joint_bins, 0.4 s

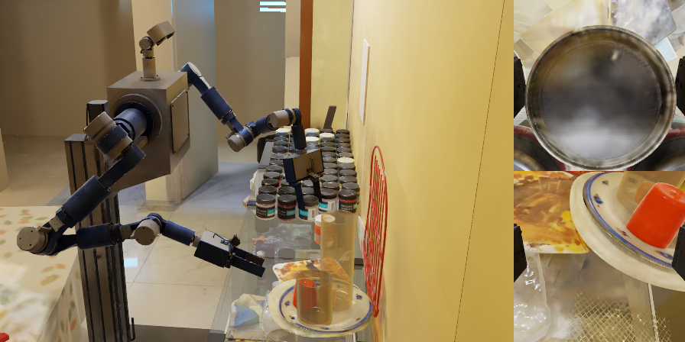R joints -138 70 120 -145 33 34 -14, 386 -396 81, 93 0 -38, 11 -96 27, 86. L joints -132 -100 140 -80 -24 98 -16, 514 96 66, 19 -17 -97, -64 -77 1, 82. Camera 520 -1712 836, -10 93 -34, 99 11 0

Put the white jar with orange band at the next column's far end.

128 128 128 128 128 128 128 255 122 126 126 126 125 135 127 240
